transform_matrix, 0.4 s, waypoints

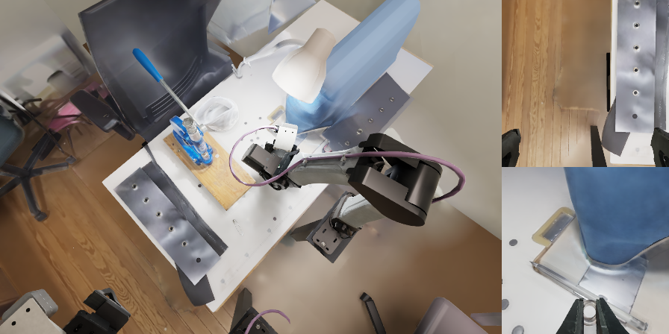R 295 -305 68, 38 -75 -54, -88 -48 3, 8. L 278 277 313, 49 1 -87, 1 -100 -1, 90. Camera 155 1 762, 22 -23 -95, -73 -68 0
right matrix: 0.285 -0.878 0.384 0.295 -0.466 -0.477 -0.745 -0.305 0.838 0.033 -0.545 0.068; gripper: 0.008
left matrix: 0.874 0.008 0.486 0.278 0.001 -1.000 0.015 0.277 0.486 -0.012 -0.874 0.313; gripper: 0.090

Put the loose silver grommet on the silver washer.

right matrix: 0.349 -0.663 0.663 0.319 -0.313 -0.749 -0.584 -0.260 0.883 -0.003 -0.469 0.097; gripper: 0.004
left matrix: 0.874 0.008 0.486 0.278 0.001 -1.000 0.014 0.277 0.486 -0.012 -0.874 0.313
